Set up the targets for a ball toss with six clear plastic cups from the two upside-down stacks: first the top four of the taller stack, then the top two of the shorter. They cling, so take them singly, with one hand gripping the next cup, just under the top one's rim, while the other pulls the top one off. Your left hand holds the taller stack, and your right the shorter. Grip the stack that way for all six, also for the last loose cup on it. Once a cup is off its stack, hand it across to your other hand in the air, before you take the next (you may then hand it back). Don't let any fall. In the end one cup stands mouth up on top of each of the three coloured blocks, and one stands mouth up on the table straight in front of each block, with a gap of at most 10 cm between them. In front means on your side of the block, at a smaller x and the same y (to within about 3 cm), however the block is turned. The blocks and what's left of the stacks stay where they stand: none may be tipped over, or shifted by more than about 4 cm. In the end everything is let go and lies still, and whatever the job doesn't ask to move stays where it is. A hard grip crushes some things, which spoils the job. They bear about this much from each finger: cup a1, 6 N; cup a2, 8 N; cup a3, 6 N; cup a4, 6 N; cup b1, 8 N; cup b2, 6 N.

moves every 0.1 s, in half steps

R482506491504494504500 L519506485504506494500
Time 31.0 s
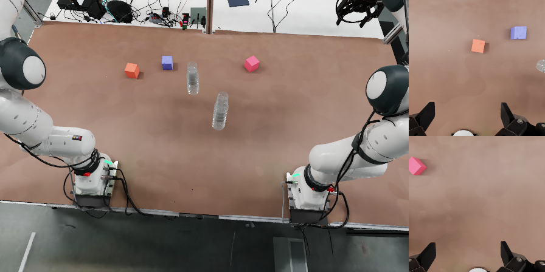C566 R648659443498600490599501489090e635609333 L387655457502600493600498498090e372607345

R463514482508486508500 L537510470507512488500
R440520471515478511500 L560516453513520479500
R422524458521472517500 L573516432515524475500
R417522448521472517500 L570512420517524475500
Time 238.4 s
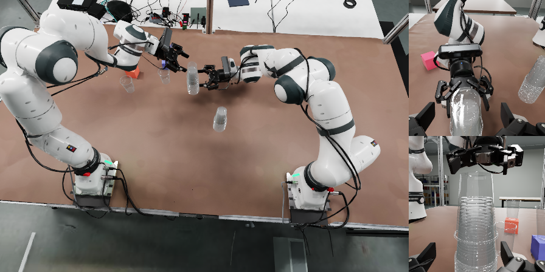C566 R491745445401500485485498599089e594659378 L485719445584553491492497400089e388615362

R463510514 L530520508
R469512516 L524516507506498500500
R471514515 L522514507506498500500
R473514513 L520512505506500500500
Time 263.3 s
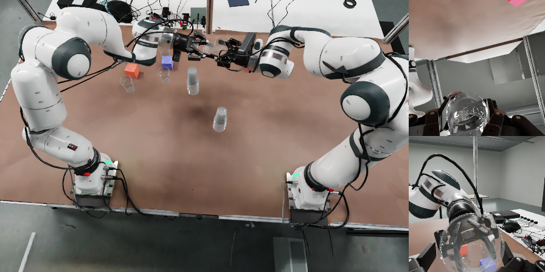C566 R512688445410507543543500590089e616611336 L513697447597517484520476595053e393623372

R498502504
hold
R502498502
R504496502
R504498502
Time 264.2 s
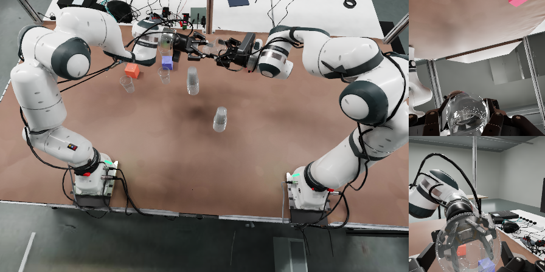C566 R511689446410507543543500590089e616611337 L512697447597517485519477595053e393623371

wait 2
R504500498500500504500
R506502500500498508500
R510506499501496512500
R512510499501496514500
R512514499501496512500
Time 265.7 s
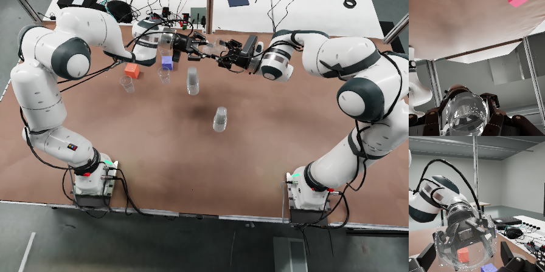C566 R513690446409500542542502591089e615612339 L513697447597517485519477595053e393623371

hold
hold
hold
R496500498
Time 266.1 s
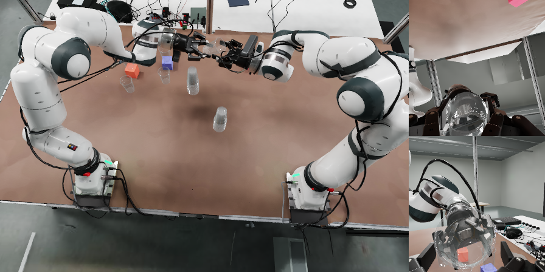C566 R513690446409500542542502591089e616612339 L513697447597517485519477595053e393623371

hold
hold
hold
hold
hold
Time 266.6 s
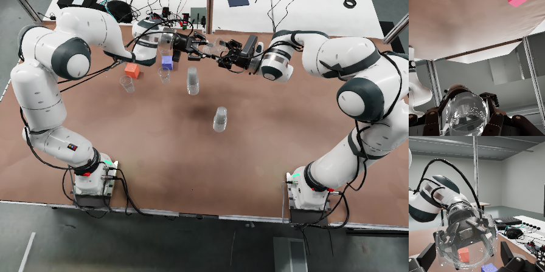C566 R513690446409500541541502591089e615612339 L513697447597517485519476595053e393623371

R500500502500500498473
R500500502500500498473
R500500500500500498475
R500500500500500498491
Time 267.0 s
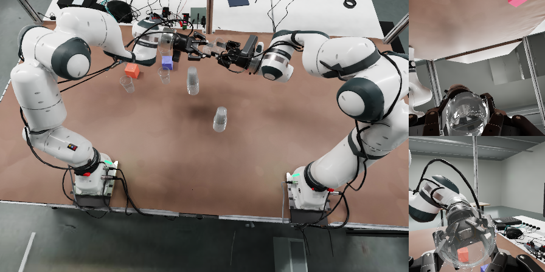C566 R513690446409500542542502591062e615612339 L513697447597517485519476595053e393623371

hold
hold
hold
hold
hold
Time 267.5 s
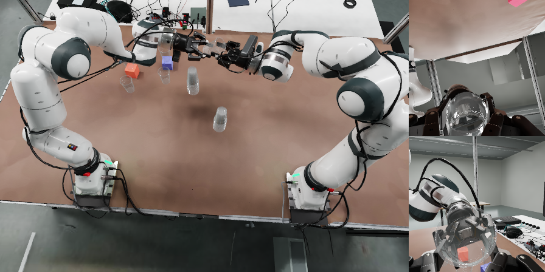C566 R513690446409501542542502591062e615612339 L513697447597517485519476595053e393623371

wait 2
R504494498
R510490494
R516484491
R519480489
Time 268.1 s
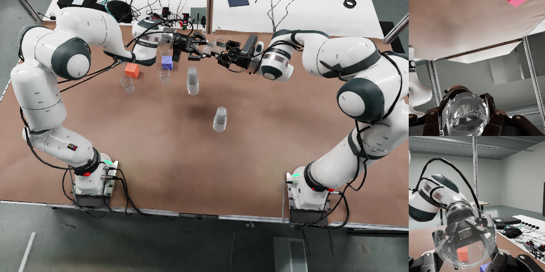C566 R513689446409501542542502591062e616612338 L513696447597517485519476595053e393623371

R537480482 L500502500500500500536
R553480473 L498504498500500500536
R577496472496502496500 L480502501500500500536
R593514473492502492500 L462498504500500500523
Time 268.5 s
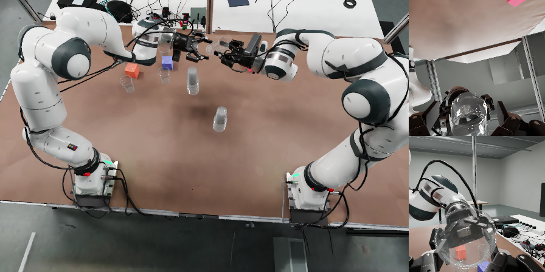C566 R518689445410503543543500590062e618611336 L512697448597517485519476595085e393623371

R595538481487506487500 L444494505500500500509
R590554489483506483500 L434488499
R582564496481508481500 L426482494
R560550495483504487500 L437482485
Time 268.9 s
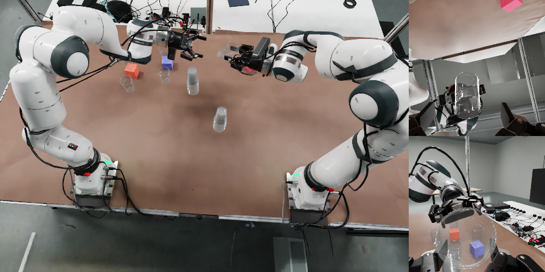C566 R530697446413514547548500588062e621609333 L505697452598516487516477596089e391622372

R556552499483506487500 L441480479
R560556501481506487500 L445482475502506502500
R566566505479508483500 L443484473502508504500
R556556503483506487500 L449488473502508504500
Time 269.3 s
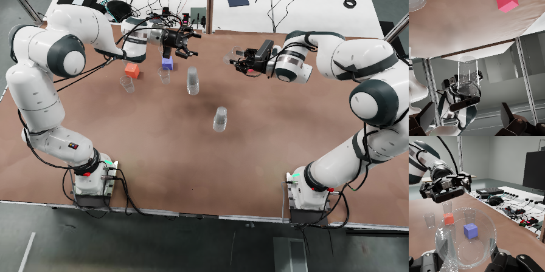C566 R538705447417525550552501586062e622609334 L500695454598515488515477596089e389621371

R556560507483506487500 L461490472524510501500
R559568509481508485500 L472492469544514498500
R565580513479508483500 L478494467562518497500
R555566511483506487500 L482494467552516497500
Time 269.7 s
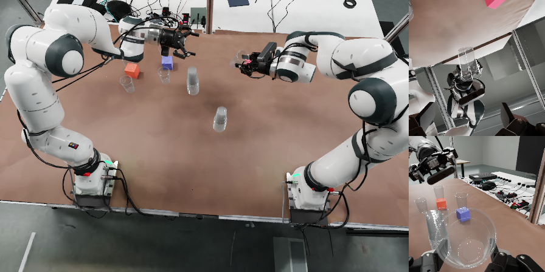C566 R546714449422536551556501583062e621610335 L498695454598515488517458589089e388620370

R555568513483508487500 L482492469560518497500
R557572515481508485500 L482492469570520494500
R561578519479510483500 L482492469582520494500
R549564520483508487500 L483492471568518495500
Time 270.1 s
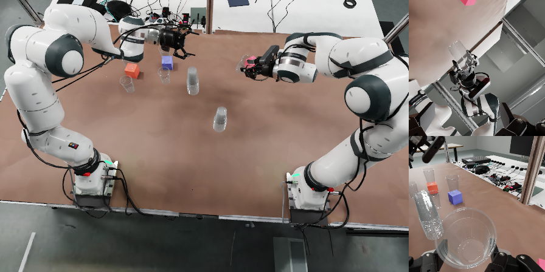C566 R555724450429547552559501580062e620611338 L498695454598515488519429568089e388620370

R549566522483508487500 L483494471570518494500
R553572523481510485500 L483494471576520494500
R561580525479510481500 L483494471584520494500
R549566524483510487500 L483494471568518497500
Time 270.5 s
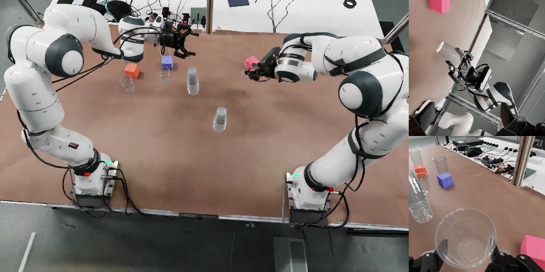C566 R563733452436557552563501578062e618613342 L498694453598515487518408535089e388620370

R549568524483510487500 L483494471570518496500
R551570523483510485500 L483494471572518496500
R553570521483510485500 L483494471574518496500
R549566522483510487500 L483494471566516497500
